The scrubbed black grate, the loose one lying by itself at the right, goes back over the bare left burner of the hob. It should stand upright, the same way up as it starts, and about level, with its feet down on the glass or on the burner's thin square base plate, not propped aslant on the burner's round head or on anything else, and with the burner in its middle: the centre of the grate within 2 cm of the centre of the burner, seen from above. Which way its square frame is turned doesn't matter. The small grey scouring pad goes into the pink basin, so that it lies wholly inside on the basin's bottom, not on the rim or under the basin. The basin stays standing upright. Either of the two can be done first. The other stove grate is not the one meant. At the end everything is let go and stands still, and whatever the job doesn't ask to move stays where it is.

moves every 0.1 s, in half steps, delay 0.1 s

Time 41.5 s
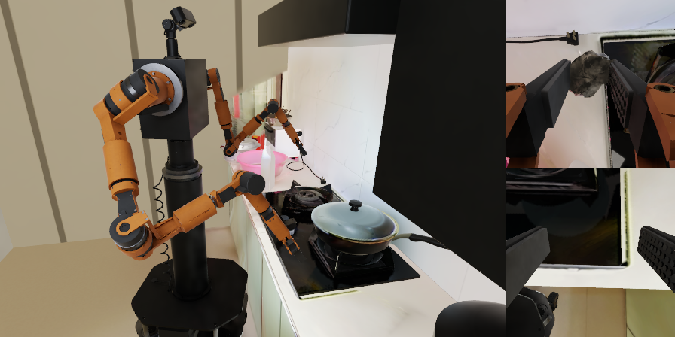C521 R536652455554583512522499403072e434602397 L570630660553585509517499402033e473615650

L448506628499470508500
L439508625497470508500
L432510616495470511500
L429512606495472511500e494496521
L423516591493474513500e495496513
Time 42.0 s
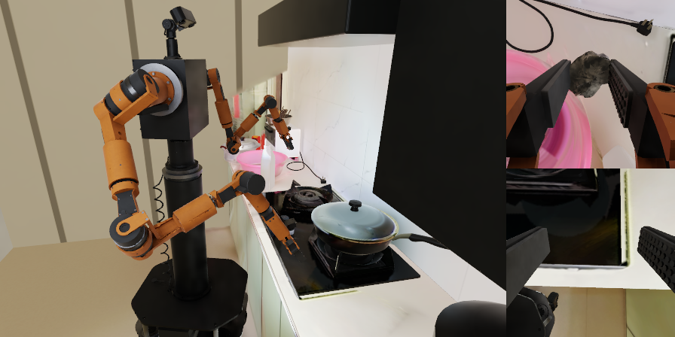C521 R536652455554583512522499403072e434602397 L555632692541589520544499410033e470614659

L418518579492474515500
L413520566490478515500
L410522556490480515500
L417524547490482515500
L426522542489484513500e495498509
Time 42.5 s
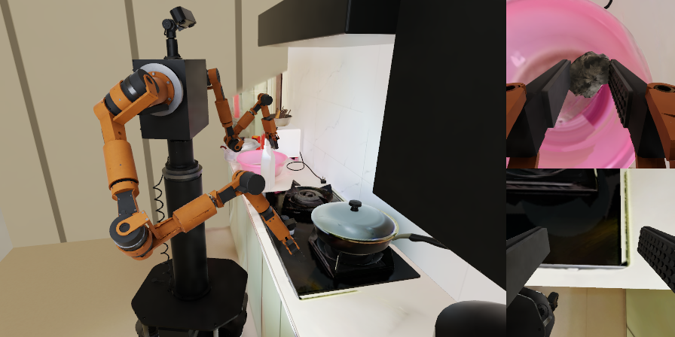C521 R536652455554583512522499403072e434602397 L530638712523596518564499423033e468613665

L441516533493488509500e500498502
L458510523495490507500
L475506513496496504500
L487502507498498502500
L496502502
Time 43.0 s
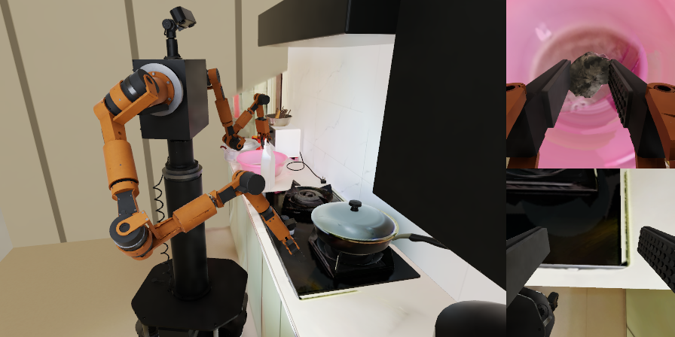C521 R536652455554583512522499403072e434602397 L521640717516598515569500427033e467613666

Le507500493
Le507500493
hold
hold
hold
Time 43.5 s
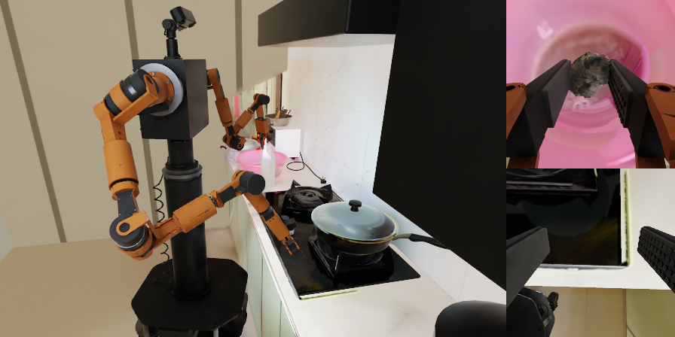C521 R536652455554583512522499403072e434602397 L520641717516598515569500428033e467613665

L498506500
L498512500
L500528498
L498542496
L496550496
L496552498e484514466
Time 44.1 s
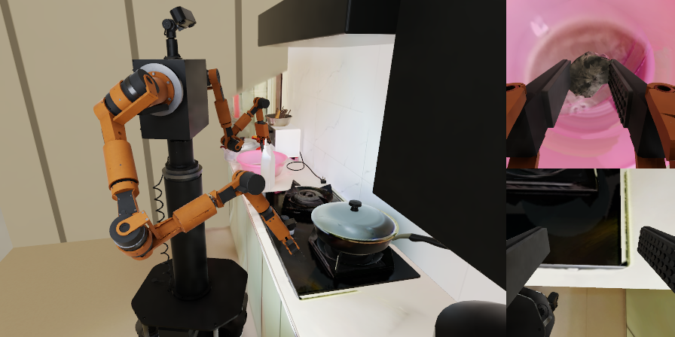C521 R536652455554583512522499403072e434602397 L520647717516598515569500428033e464615663

L496552498e486512465
L498552496
L498552498
L498550500
L500542500
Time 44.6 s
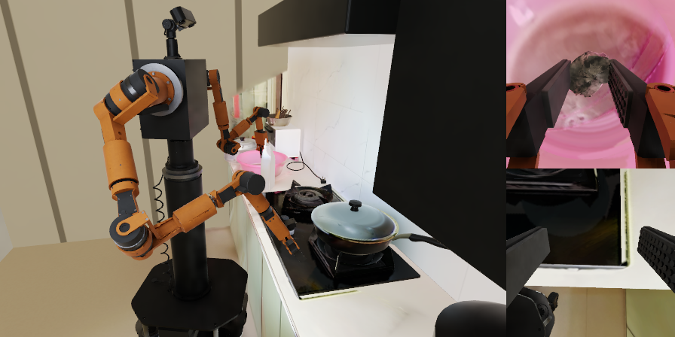C521 R536652455554583512522499403072e434602397 L520661717516598515569500427033e459617657

L500534500
L498522500
L498512500
L500506500e507500487
Le507500489
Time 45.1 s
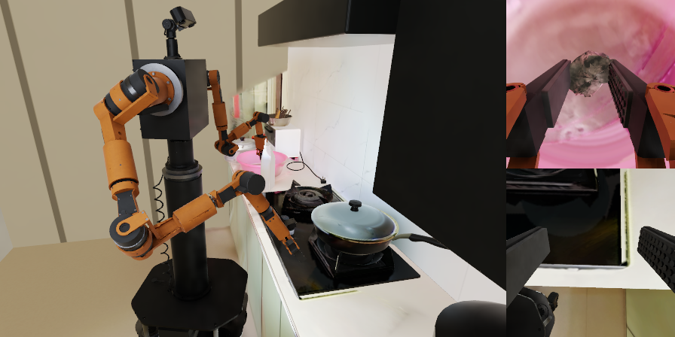C521 R536652455554583512522499403072e434602397 L519668717515598515569500427033e457618655

hold
hold
hold
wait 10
L500498500502500500519
L500498500502500500519
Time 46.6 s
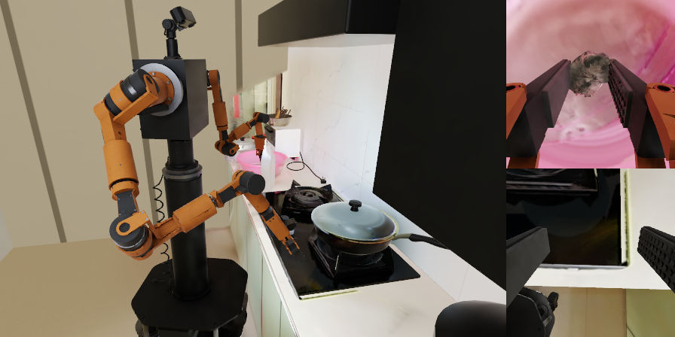C521 R536652455554583512522499403072e434602397 L519668717516598515569500428036e458618654

L500484500500500500527
L500468500500500500516
L500446500500500500513
L500432500500500500505
L502426502502500500506
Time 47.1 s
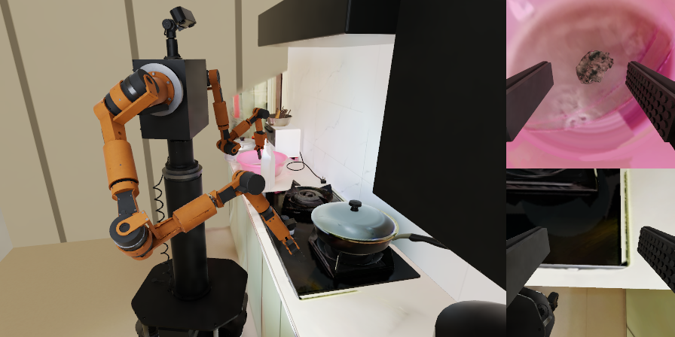C521 R536652455554583512522499403072e434602397 L518658717515598515569500428065e462617656

L502426502e544482513
L502428502500500500506e548480513
L504428500500500500505
L502446502502500500505
L500466502
